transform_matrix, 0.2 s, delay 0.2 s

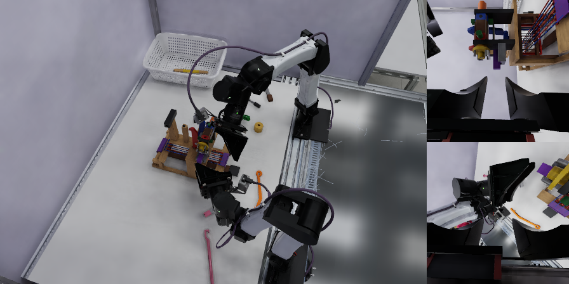R 224 95 253, 12 72 -69, 34 -68 -65, 64. L 319 134 168, 51 -86 -3, 0 3 -100, 39. Camera 126 621 1074, 16 -55 -82, -96 -28 -1
right matrix: 0.931 0.344 0.122 0.224 0.157 -0.680 0.716 0.095 0.329 -0.648 -0.687 0.253; gripper: 0.064
left matrix: -0.859 -0.003 0.512 0.319 -0.512 0.030 -0.858 0.134 -0.013 -1.000 -0.027 0.168; gripper: 0.039

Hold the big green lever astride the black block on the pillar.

right matrix: 0.932 0.337 0.130 0.223 0.148 -0.685 0.713 0.092 0.330 -0.646 -0.689 0.253; gripper: 0.062
left matrix: -0.858 -0.007 0.514 0.321 -0.513 0.031 -0.858 0.137 -0.010 -0.999 -0.031 0.168; gripper: 0.042
